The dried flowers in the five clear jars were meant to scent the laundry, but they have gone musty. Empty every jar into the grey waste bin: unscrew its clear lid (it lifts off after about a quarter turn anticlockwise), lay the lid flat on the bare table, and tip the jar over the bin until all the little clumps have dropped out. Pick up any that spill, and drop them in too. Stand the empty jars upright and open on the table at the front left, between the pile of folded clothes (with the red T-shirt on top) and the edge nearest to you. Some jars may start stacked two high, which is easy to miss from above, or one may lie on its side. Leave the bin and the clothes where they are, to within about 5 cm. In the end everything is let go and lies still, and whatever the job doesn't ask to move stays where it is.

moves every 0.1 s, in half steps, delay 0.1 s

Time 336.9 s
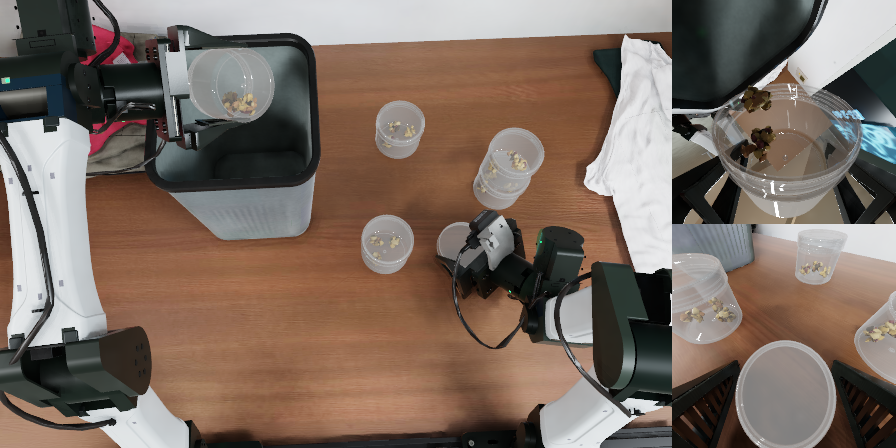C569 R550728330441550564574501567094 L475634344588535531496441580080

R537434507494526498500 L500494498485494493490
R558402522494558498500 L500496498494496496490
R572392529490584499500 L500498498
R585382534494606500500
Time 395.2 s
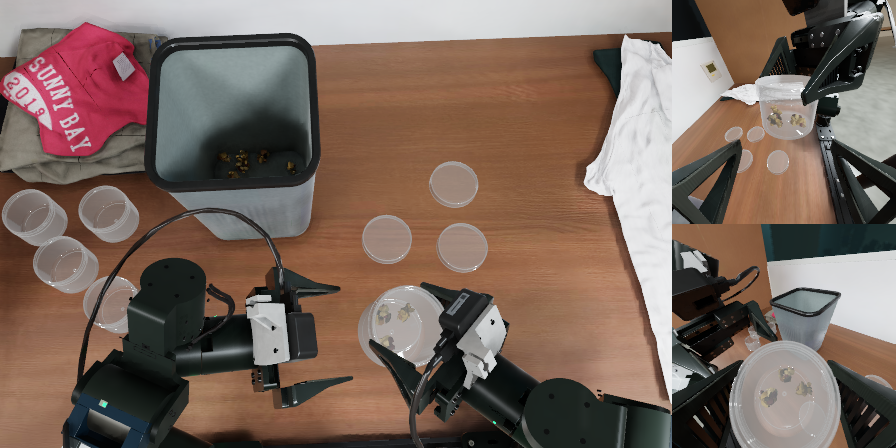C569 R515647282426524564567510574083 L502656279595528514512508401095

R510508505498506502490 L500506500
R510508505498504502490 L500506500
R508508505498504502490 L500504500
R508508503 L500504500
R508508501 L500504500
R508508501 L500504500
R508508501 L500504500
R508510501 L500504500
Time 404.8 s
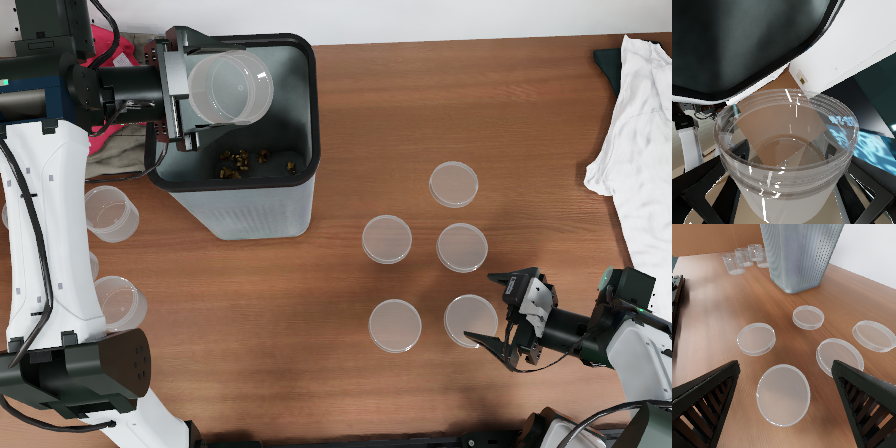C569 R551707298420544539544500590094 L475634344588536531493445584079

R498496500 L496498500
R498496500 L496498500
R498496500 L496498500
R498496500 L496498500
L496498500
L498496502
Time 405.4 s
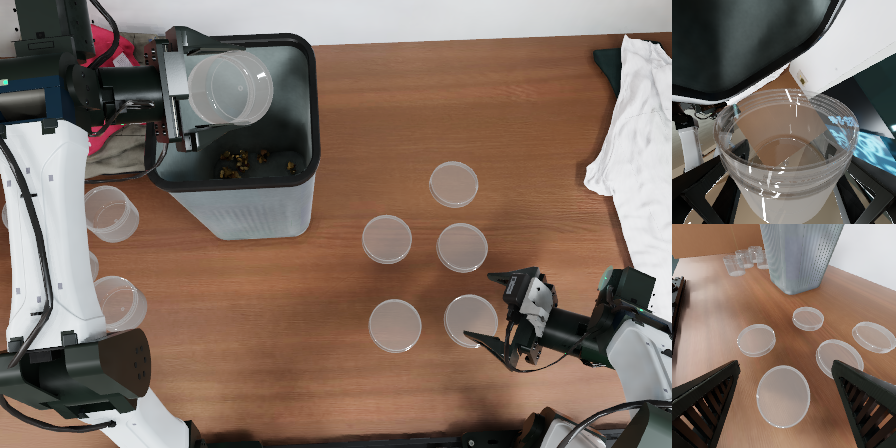C569 R551707298419543540544500590094 L475634343588536531493446584079

L498496502
L500494500
L500492500
L500490498
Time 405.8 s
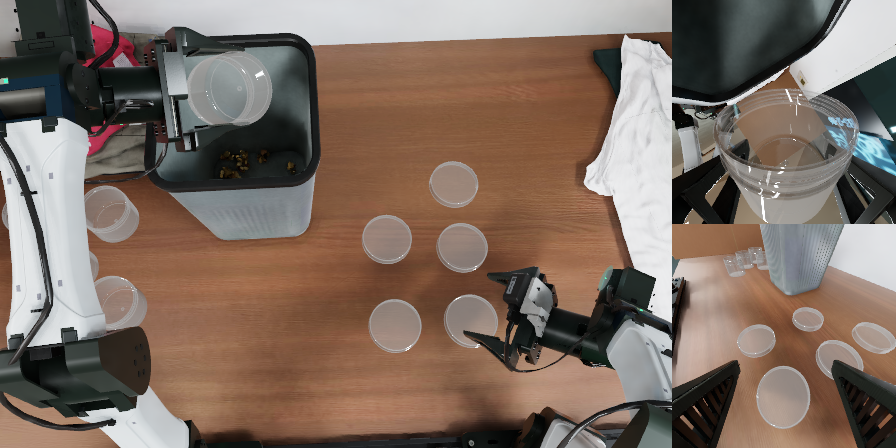C569 R551706298419543540544500590094 L475634344588536531493447584079

L500490498
L475486486525500510490
L448482474546500521490
L407480455567496533490
L381472436581494542490
L369478427588494550490
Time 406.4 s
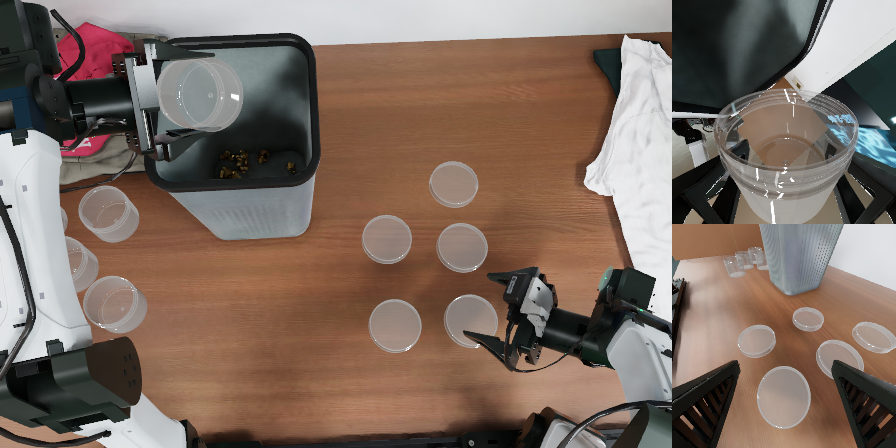C569 R551706298419543540544500590094 L463635341584537540494433574079

L367492427590494556490
L369520437589498562490
L372536445587498568490
L380556448583502574490
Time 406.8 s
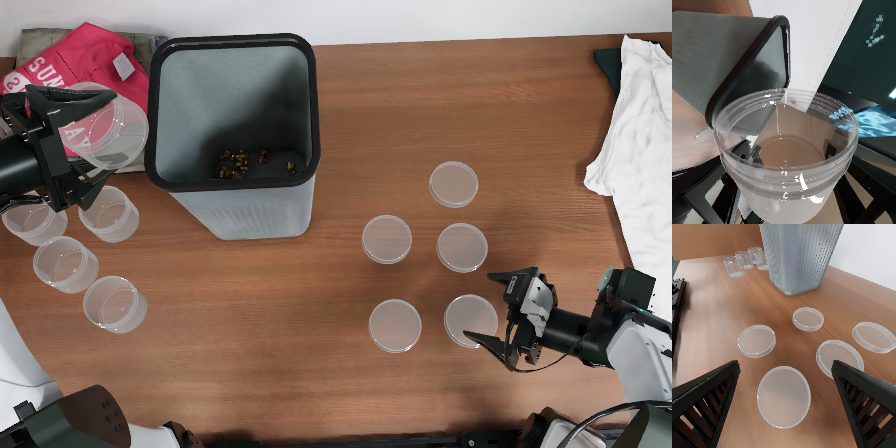C569 R551706298419543540544500590094 L437637331569536562508410544079

L388570448578502577490
L398582449572502579490
L402588451566502580490
L406598451558502578490
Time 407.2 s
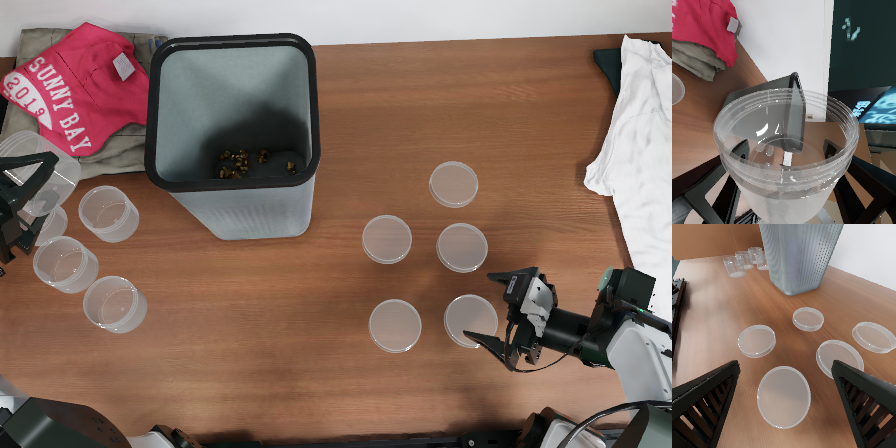C569 R551706298419543540544500590094 L413655322551533579540409512079

L406606453554502578490
L409610454550502581490
L409618456546500579490
L413620456542500579490
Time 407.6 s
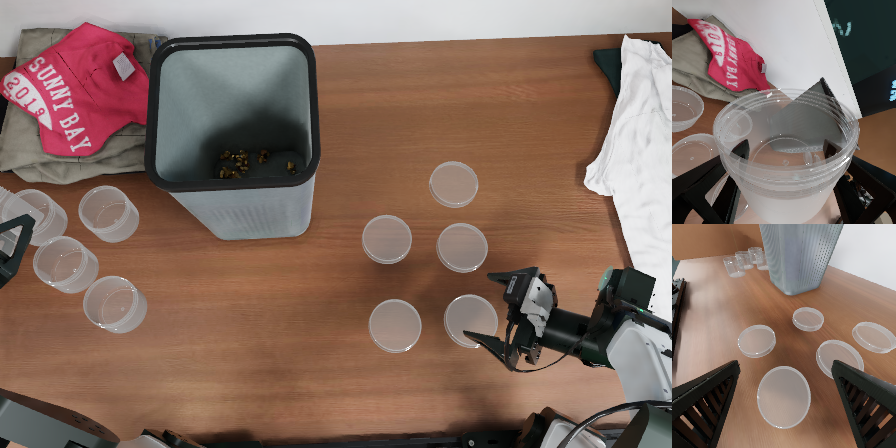C569 R551706298419543540544500590094 L397672315537530588569427496079

L417620456540498577490
L423624457536500578490
L429626459529500576490
L443626466525502570490
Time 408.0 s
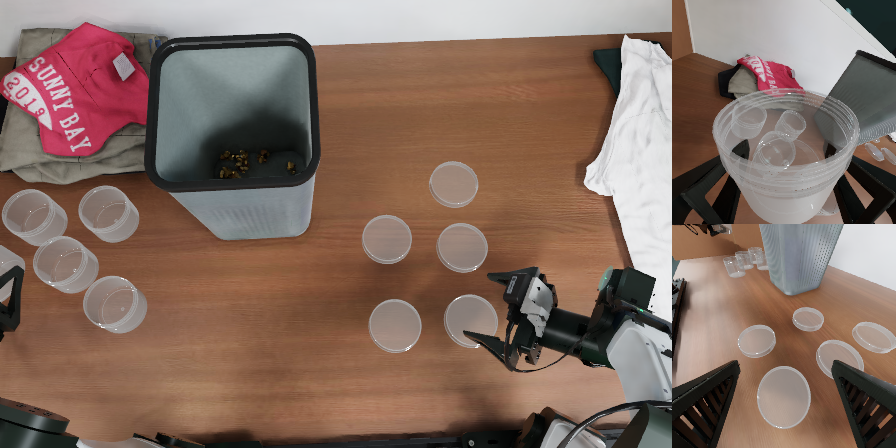C569 R551706298419543540544500590094 L380694308521525594592462489079

L456624471521502565490
L479608483513502545490
L495592490510502527490
L508568495505502512490
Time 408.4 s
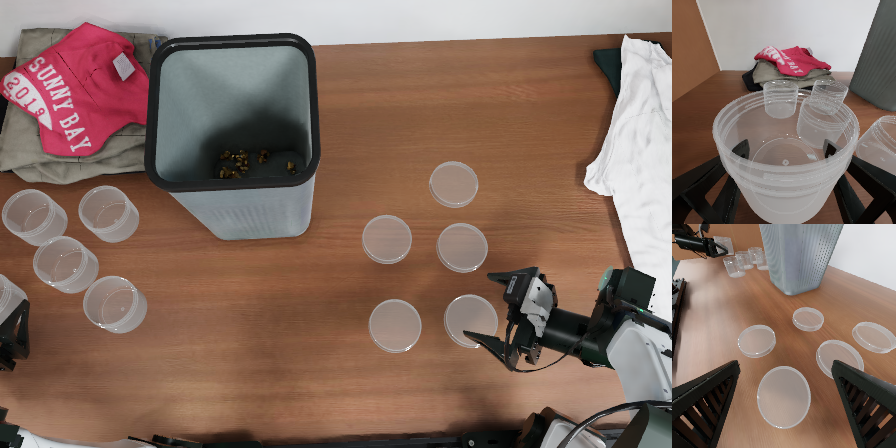C569 R551706298419543540544500590094 L370717304512522597599497488079

L510556497
L510536497
L510524499
L508510499504502502517
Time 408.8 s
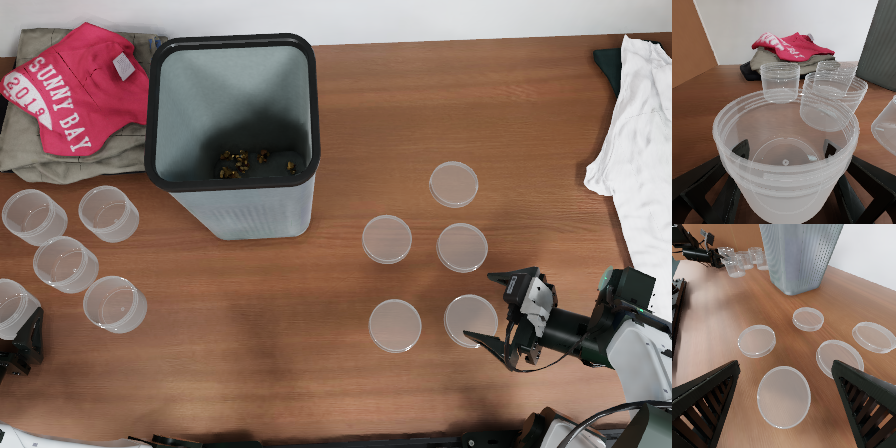C569 R551706298419543540544500590094 L371724303512522597599498488079

L508504499504502502517
L496486498505502510515
L484470495505504518500
L480454479506504522500
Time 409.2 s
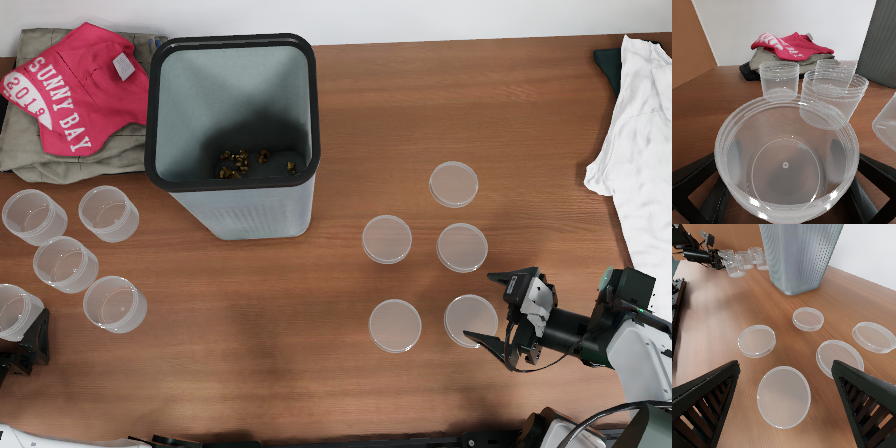C569 R551706298419543540544500590094 L371725303513521597599498487095

L476438466506504530500
L477426454504502532500
L476416448503502536500
L478408449502502532500
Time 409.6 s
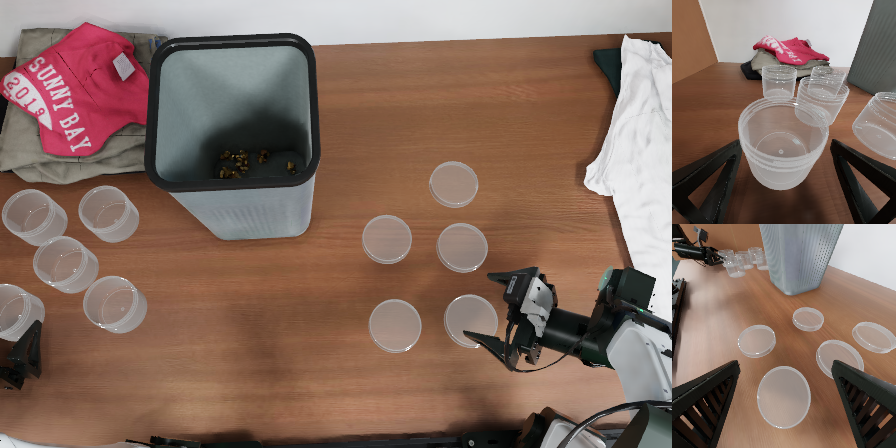C569 R551706298419543540544500590094 L371720296514522597599491488095

L481408453502504530500
L486424467500504526500
L488440479500504526500
L493460490500504522500
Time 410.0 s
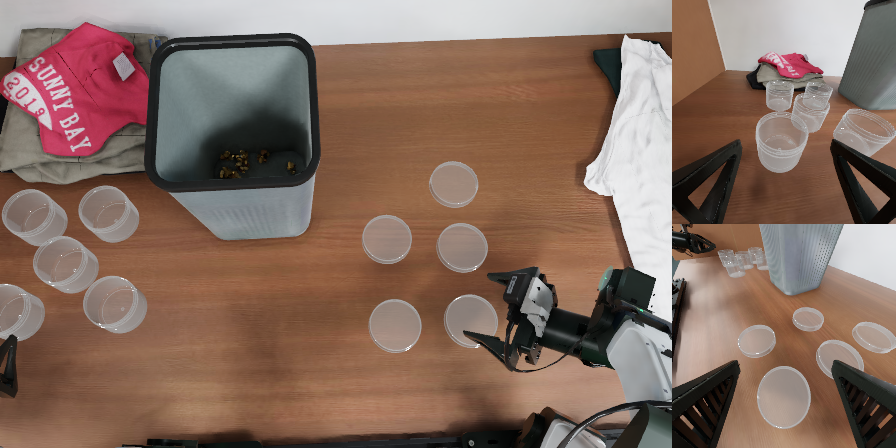C569 R551706298419543540544500590094 L370708289513520597599489489095

L492472497499504520500
L492478499499502518500
L494480498499502516500
L494482498499502514500
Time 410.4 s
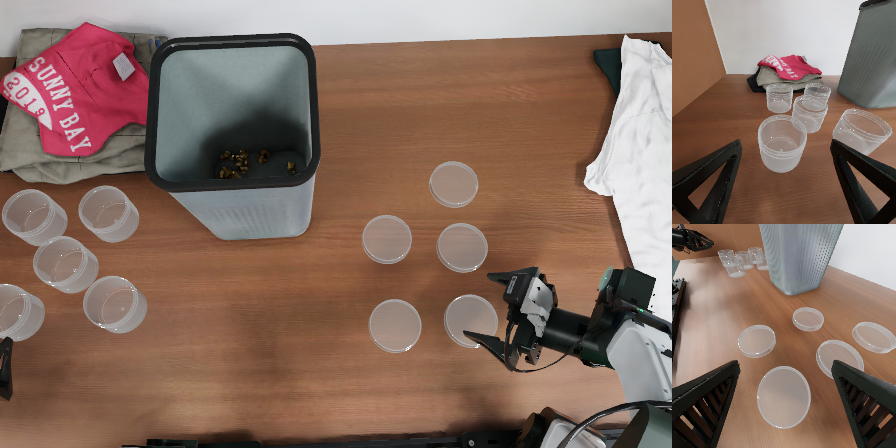C569 R551706298419543540544500590094 L369706288514520597599492488095

L494482498499502514500
L494482498497500512500
L494482498497500510500
L496482498499500510500
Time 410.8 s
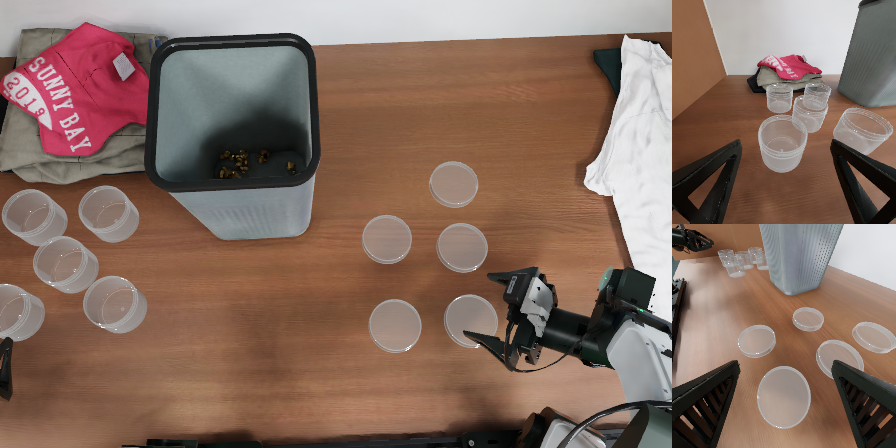C569 R551706298419543540544500590094 L369706288513521597599494488095

L498482498499500508500
L498482498499500508500
L498482498499500508500
L498482498499500508500
L498482498499500508500
L498484500499500508500
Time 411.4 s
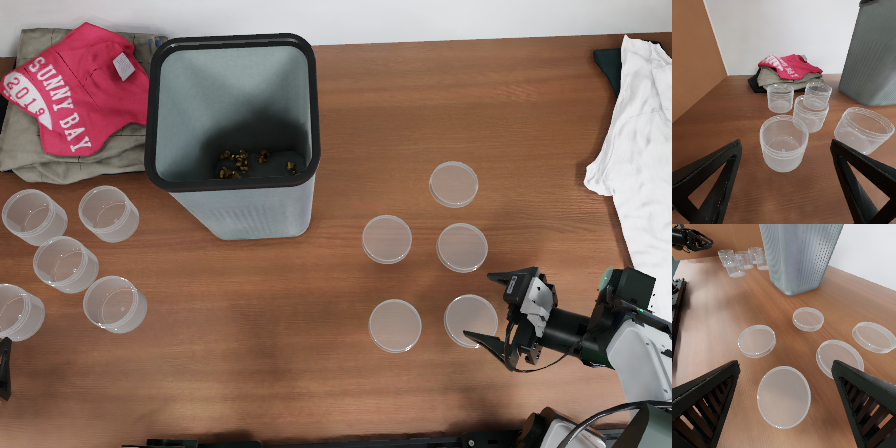C569 R551706298419543540544500590094 L369705288513521597599495488095

L498490500
hold
hold
hold
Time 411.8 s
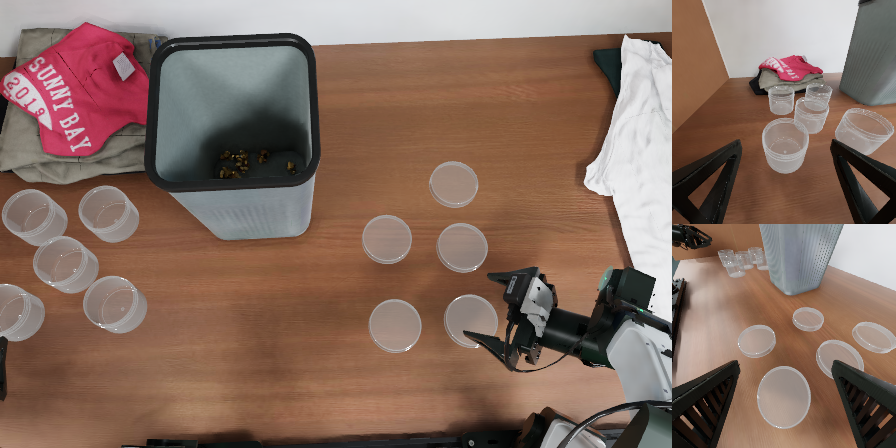C569 R551706298419543540544500590094 L369704288513522597599498488095

hold
hold
hold
hold
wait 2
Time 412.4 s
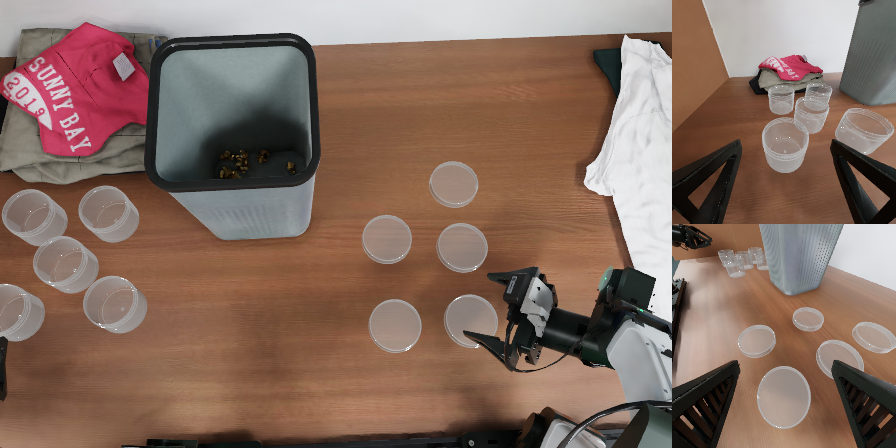C569 R551706298419543540544500590094 L369704288512522597599498488095

hold
hold
hold
hold
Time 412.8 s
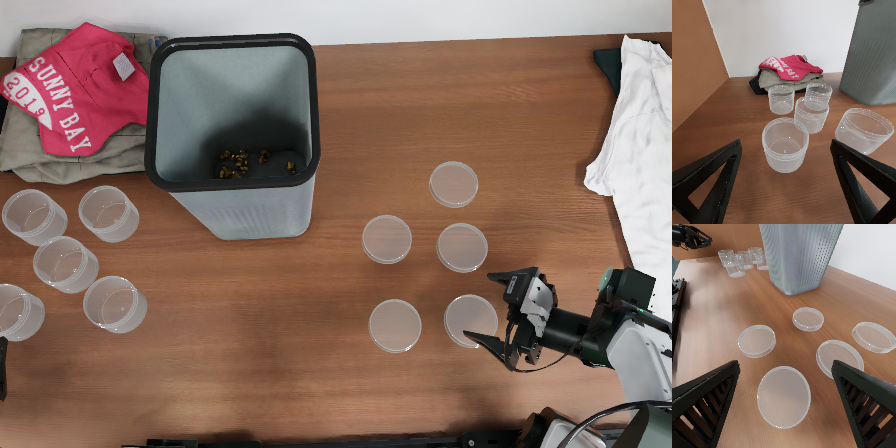C569 R551706298419543540544500590094 L369704288512522597599498488095

done
